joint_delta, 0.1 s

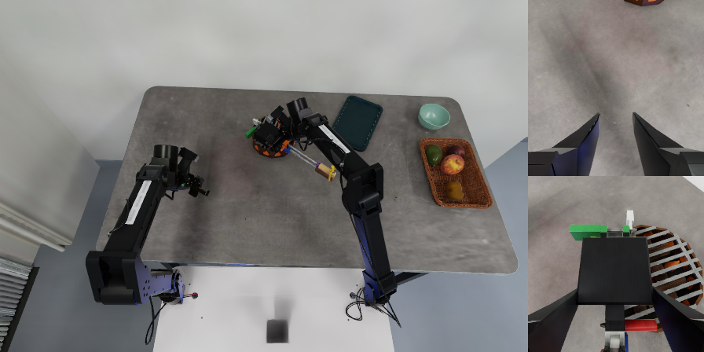R joints 25 134 124 -43 -18 -20, 524 -4 114, 37 48 -80, 78 -63 -2, 76. L joints -1 76 59 -45 16 25, 317 252 147, 43 -26 -87, -51 -86 1, 32. Camera -126 47 979, 49 -1 -87, 1 -100 2

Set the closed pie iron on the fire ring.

R482515542527510535459 L500500500500500500501
